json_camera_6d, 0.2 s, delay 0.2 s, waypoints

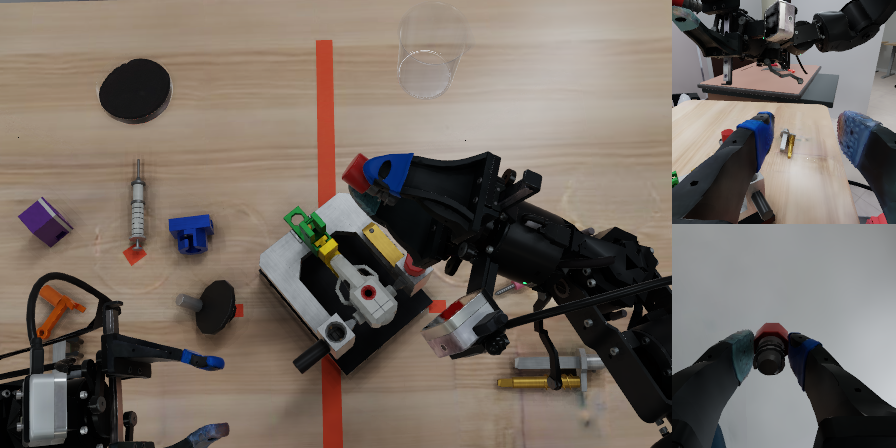R 20 -33 535, -90 -36 -24, 35 -30 -89, 21. L -86 127 569, 97 -18 -18, 12 95 -30, 39. Camera 816, 0 -30 -95
{"right": {"position": [0.020, -0.033, 0.535], "rotation": [-0.250, 0.884, -0.395, 0.353, -0.297, -0.887], "gripper": 0.021}, "left": {"position": [-0.086, 0.127, 0.569], "rotation": [-0.221, -0.270, -0.937, 0.118, 0.946, -0.301], "gripper": 0.039}}

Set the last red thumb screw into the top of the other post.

{"right": {"position": [0.003, 0.007, 0.539], "rotation": [-0.094, 0.934, -0.345, 0.264, -0.311, -0.913], "gripper": 0.000}, "left": {"position": [-0.088, 0.125, 0.569], "rotation": [-0.227, -0.271, -0.935, 0.121, 0.945, -0.304], "gripper": 0.039}}
